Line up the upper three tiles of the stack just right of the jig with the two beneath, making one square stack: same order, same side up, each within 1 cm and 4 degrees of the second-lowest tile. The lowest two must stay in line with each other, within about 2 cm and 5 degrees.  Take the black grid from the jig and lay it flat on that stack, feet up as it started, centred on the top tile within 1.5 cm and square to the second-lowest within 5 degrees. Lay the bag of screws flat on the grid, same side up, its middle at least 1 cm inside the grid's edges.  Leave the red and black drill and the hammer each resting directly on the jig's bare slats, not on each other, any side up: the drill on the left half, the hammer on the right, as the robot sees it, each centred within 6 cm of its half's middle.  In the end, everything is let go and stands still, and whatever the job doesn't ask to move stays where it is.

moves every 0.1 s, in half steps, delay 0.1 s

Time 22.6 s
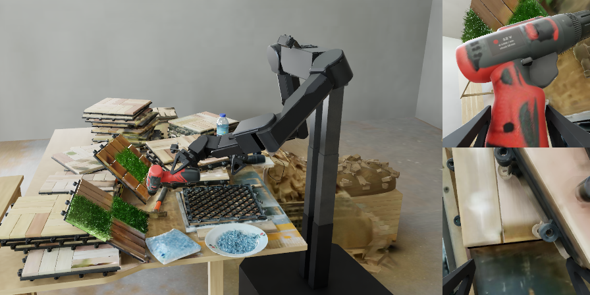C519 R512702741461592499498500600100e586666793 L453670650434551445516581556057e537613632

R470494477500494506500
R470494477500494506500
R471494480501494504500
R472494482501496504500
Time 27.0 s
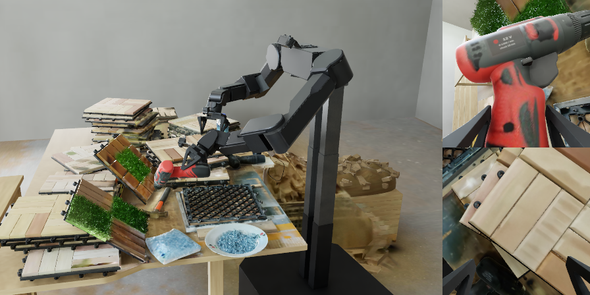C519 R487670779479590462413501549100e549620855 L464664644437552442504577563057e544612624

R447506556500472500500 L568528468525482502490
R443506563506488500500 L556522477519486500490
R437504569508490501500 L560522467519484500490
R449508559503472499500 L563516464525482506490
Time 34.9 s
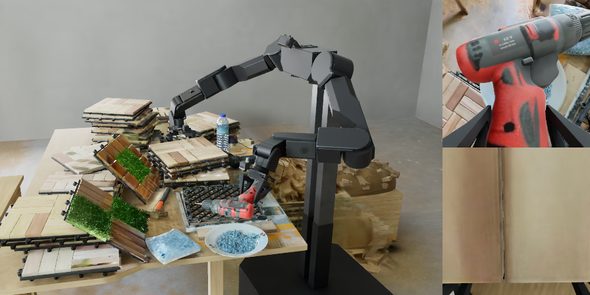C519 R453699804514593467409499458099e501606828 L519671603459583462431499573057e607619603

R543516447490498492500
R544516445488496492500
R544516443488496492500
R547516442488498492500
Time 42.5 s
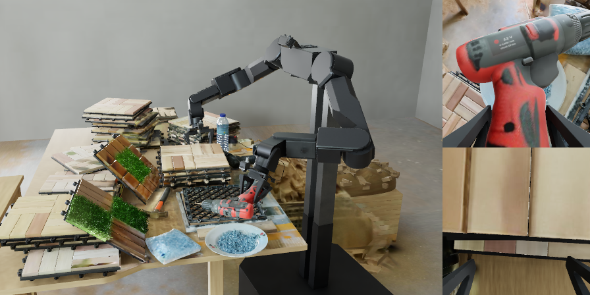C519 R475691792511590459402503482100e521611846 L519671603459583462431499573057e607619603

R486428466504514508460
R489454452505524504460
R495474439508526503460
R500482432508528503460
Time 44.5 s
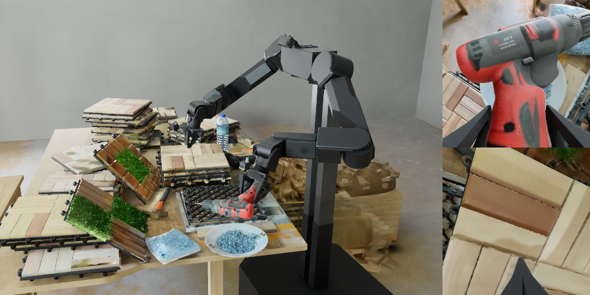C519 R463671732477597501453488588000e498624803 L519671603459583462431499573057e607619603

R489512433513534500500
R492516436513534498500
R483508444515534501500
R478504446512536502500
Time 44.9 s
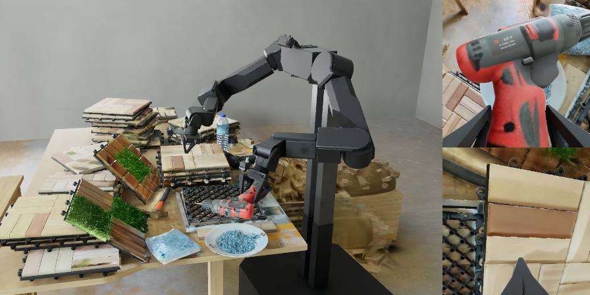C519 R462673719479597514477481595000e489615780 L519671603459583462431499573057e607619603

R482506454510532501500
R485508463511528499500
R486506474508524501500
R484500478508520503500
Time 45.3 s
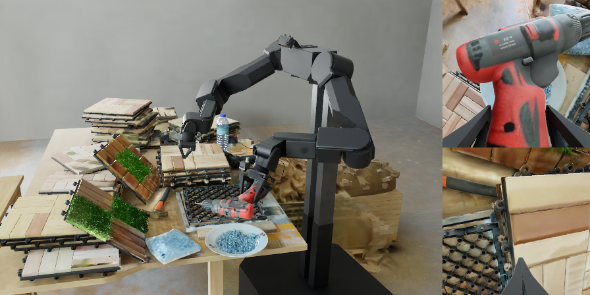C519 R460674708482596523496476597000e489610760 L519671603459583462431499573057e607619603

R489502482506518500500e506472445
R489500482504518499500e505470447
R482490490504510506500
R489496494504510501500
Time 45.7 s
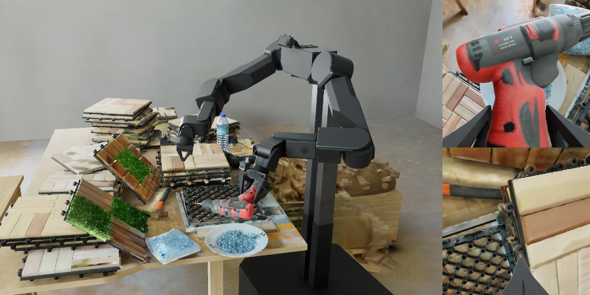C519 R459675703486595528506473596000e490606750 L519671603459583462431499573057e607619603

R492504497504510499500
R495502490502510501500
R498500487502510501500e508476465
R497500489503512499500e509472461
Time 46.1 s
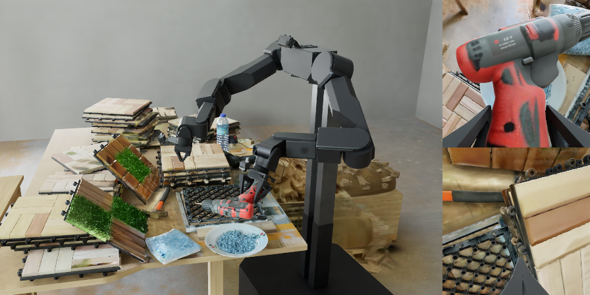C519 R459676701488595530511472595000e492605745 L519671603459583462431499573057e607619603

R482488492506506506500
R488492498501506503500
R494500506
R496500507
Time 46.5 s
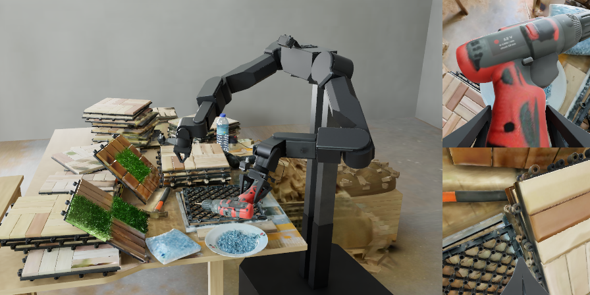C519 R458675699488594531515470594000e493602739 L519671603459583462431499573057e607619603

R496500507
R496500507
R496500507
R499500504
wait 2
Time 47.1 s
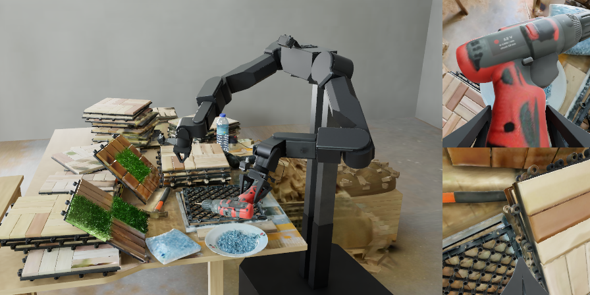C519 R458675699488594532516470594000e493603740 L519671603459583462431499573057e607619603

R494522517499502497500
R489544534497504497500
R493572540498508493500
R506598538501508492500
R516572520503506492500
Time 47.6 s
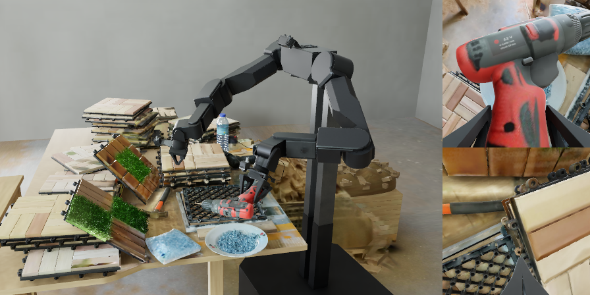C519 R453681704488595530517472595000e493606742 L519671603459583462431499573057e607619603

R523554499500502494500
R513552494
R521562501
R525564506503504492500
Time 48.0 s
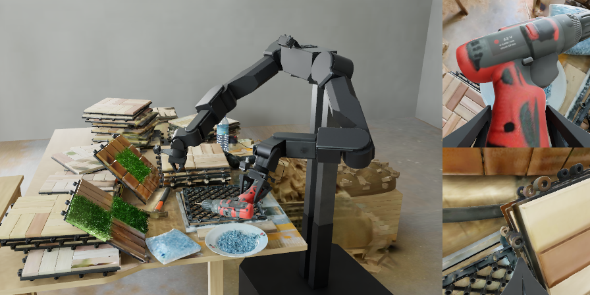C519 R453690705488595530518473595000e497612740 L519671603459583462431499573057e607619603

R520552503502502494500
R518546502
R521536511
R526526523502502494500
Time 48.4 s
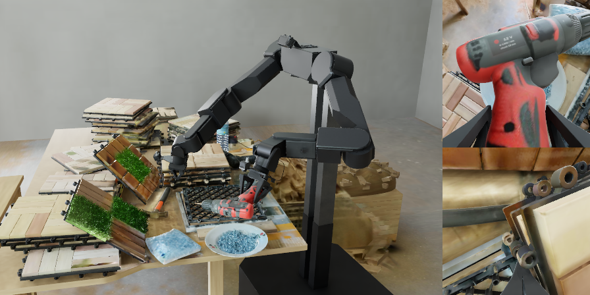C519 R453697705489595530518472594000e500614736 L519671603459583462431499573057e607619603

R519520525
R514518532
R515520543
R512522553
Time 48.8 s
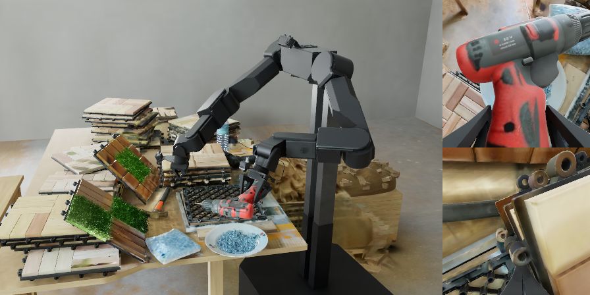C519 R455697707490595528518474595000e498616741 L519671603459583462431499573057e607619603

R511522556
R511524556507502498500
R510524552507502498500
R511524548
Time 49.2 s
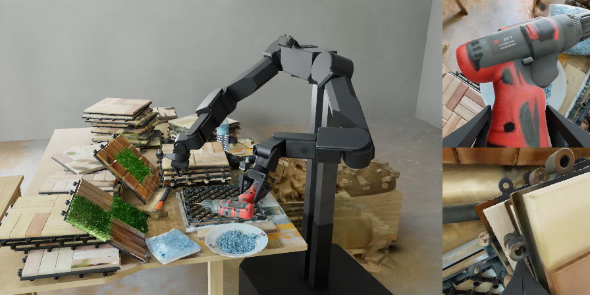C519 R455696712490596528517474595000e495617749 L519671603459583462431499573057e607619603

R511524548
R509524547
R510526546
R510526546
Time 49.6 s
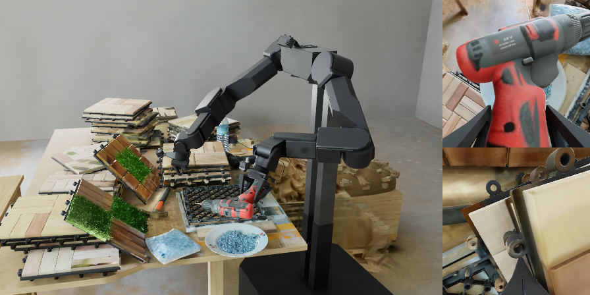C519 R455696715490596528517474595000e494618753 L519671603459583462431499573057e607619603

R511526548
R511526548507502498500
R511526542507502498500
R511526537507502498500
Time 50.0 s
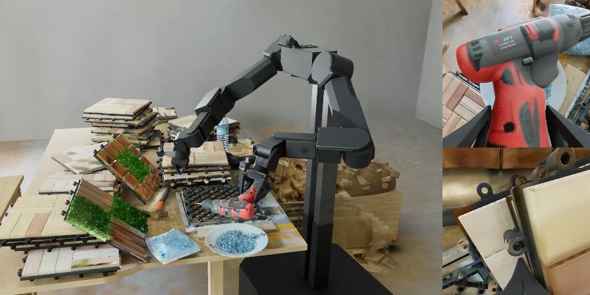C519 R455696717490596528517474595000e493618755 L519671603459583462431499573057e607619603

R512526534505502497500
R512526534505502497500
R512526534507502498500
R512526534507502498500
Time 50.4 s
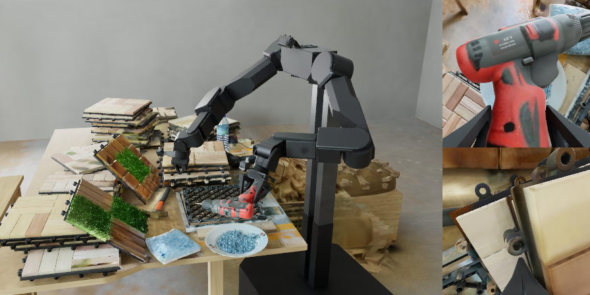C519 R455696717490596528517474595000e493618756 L519671603459583462431499573057e607619603

R513526532505502497500
R513526532505502497500
R513526532505502497500
R511526529505504497500
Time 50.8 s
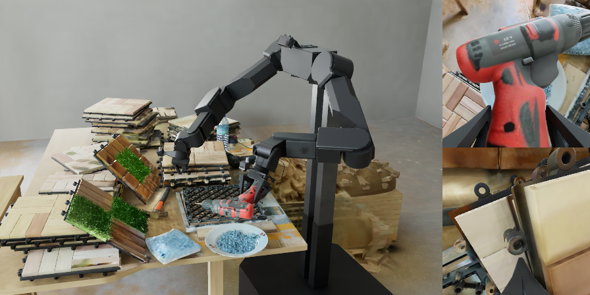C519 R455696718489595528517474595000e493618757 L519671603459583462431499573057e607619603

R508522526505504497500
R508520526505504497500
R508520526505504497500
R508520526505504497500
R508520526505504497500
R509520524505504497500
R508520526505504497500
R508520526505504497500
R508520526505504497500
R508520526505504497500
R508520526505504497500
R505510510505504497500
R501500496505504497500
R501494477503502499500
